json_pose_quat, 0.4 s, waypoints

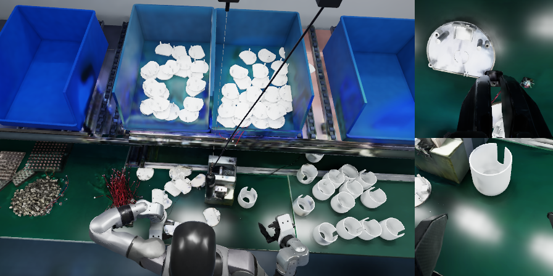R 171 -269 157, 73 35 -59, 39 -92 -6, 81. L 156 153 73, 1 -1 -100, 0 100 -1, 8. Camera -112 -16 1117, 56 1 -83, 6 -100 3
{"right": {"position": [0.171, -0.269, 0.157], "rotation": [0.119, -0.877, -0.165, -0.436], "gripper": 0.081}, "left": {"position": [0.156, 0.153, 0.073], "rotation": [0.003, 0.000, 1.000, -0.006], "gripper": 0.008}}

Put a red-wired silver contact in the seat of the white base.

{"right": {"rotation": [0.118, -0.877, -0.165, -0.436]}, "left": {"position": [0.144, 0.140, 0.066], "rotation": [-0.006, 0.061, 0.998, -0.006], "gripper": 0.002}}
